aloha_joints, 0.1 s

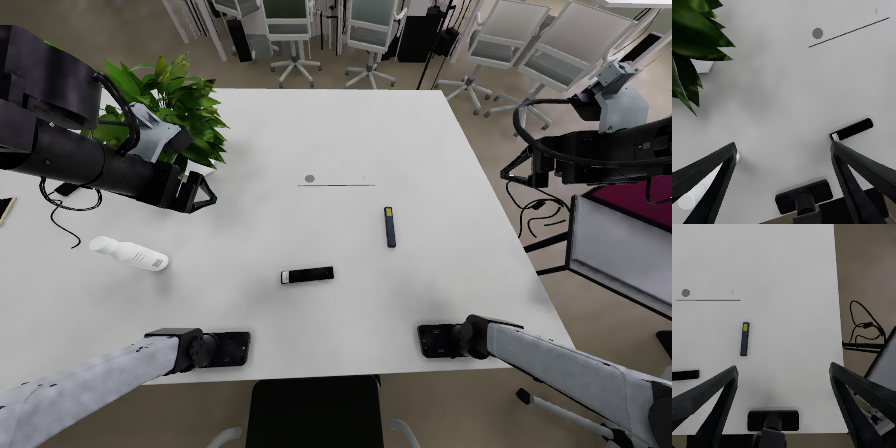R joints -12 76 98 -83 -7 -12, 275 -349 317, 49 1 -87, 3 -100 0, 98. L joints -3 78 87 -77 5 15, 287 283 255, 36 -11 -93, -31 -95 -1, 98. Camera 61 8 564, 44 -3 -90, -3 -100 2
[-0.047, 1.369, 1.515, -1.346, 0.091, 0.259, 1.00, -0.210, 1.326, 1.703, -1.446, -0.116, -0.211, 1.00]

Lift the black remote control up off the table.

[-0.321, 1.406, 1.296, -1.144, 0.101, 0.401, 1.00, -0.210, 1.326, 1.703, -1.446, -0.116, -0.211, 1.00]
